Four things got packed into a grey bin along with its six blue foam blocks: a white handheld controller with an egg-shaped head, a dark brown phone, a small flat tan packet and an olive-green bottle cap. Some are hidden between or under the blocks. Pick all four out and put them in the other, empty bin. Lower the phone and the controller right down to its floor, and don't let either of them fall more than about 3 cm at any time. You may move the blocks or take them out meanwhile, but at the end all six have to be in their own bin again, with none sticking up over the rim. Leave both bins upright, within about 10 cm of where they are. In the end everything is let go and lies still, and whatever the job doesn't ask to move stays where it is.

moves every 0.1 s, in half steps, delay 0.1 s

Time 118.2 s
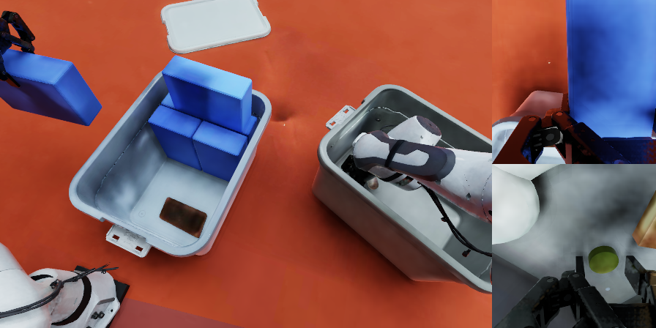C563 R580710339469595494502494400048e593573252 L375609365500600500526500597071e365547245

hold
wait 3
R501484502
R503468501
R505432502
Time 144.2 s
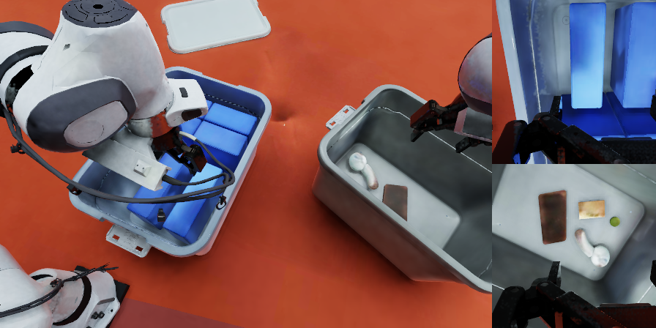C563 R601623327500600499404501529088e575546210 L462629317500600499409500542087e377547234

hold
hold
hold
hold
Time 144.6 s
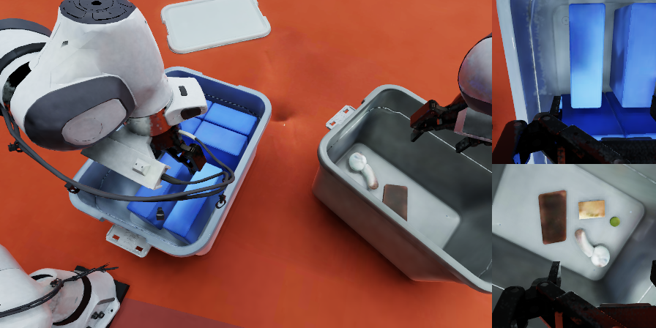C563 R601623327500600499404501529088e575546210 L461628317500600499409500542087e377547233

hold
hold
hold
hold
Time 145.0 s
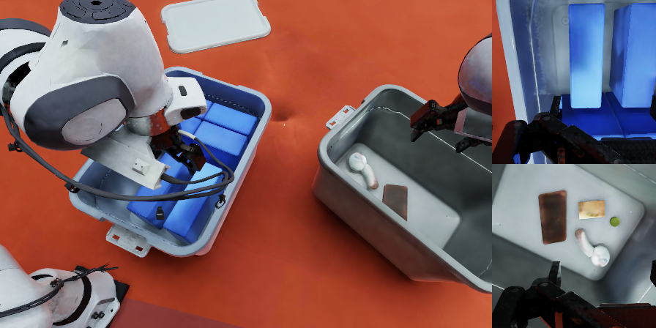C563 R601623327500600499404501529088e575546210 L461628317499600499409500542087e377547234

hold
hold
hold
hold
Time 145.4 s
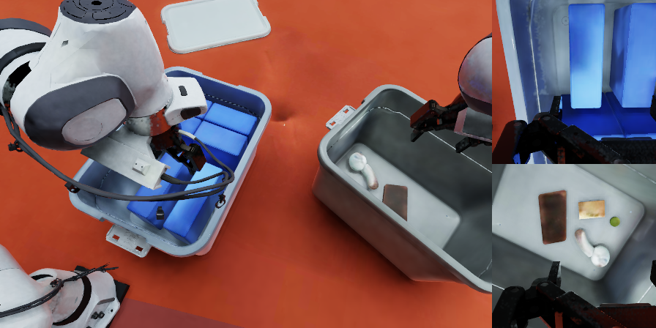C563 R601623327500600499404501529088e575546210 L461628317499600499409500542087e377547234

done
